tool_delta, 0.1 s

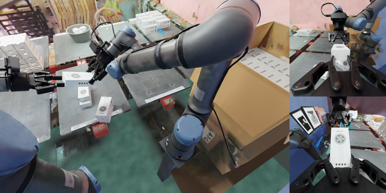R -290 468 513, -69 56 -45, -54 0 84, 68. L -387 428 451, 76 44 48, 54 0 -84, 48. Camera 753, 0 77 64, 100 0 0

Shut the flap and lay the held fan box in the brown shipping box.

R501496489499500501461 L500501485500500500539
